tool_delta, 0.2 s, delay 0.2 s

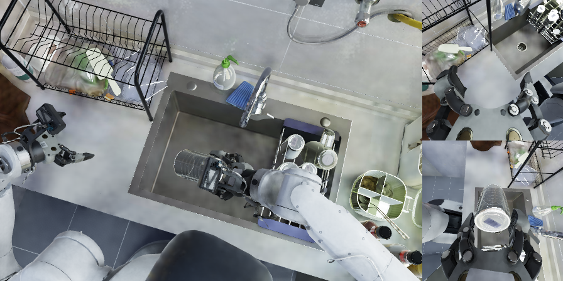R -4 884 170, -74 59 33, 31 -13 94, 77. L -344 915 269, 62 59 52, 63 2 -78, 121. Camera 1173, 0 96 27, 100 0 0

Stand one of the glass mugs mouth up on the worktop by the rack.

R502500500500500500459 L504512510493505492500
